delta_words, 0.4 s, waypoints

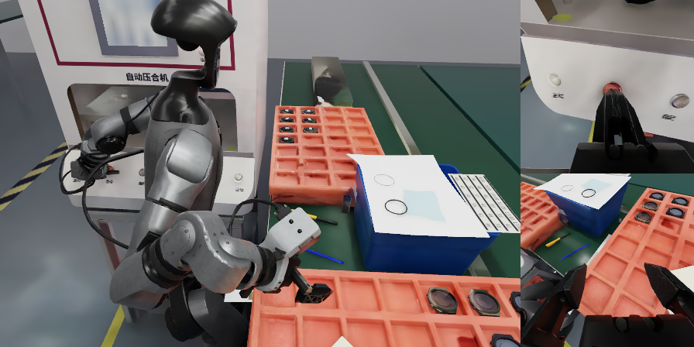R 75 425 370, 70 58 43, 49 5 -87, 80. L -477 595 928, -8 53 85, 99 -1 11, 0. Camera 606, 0 55 83, 100 0 0

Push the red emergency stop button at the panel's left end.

L right 17 down 15 away 10 cw 1
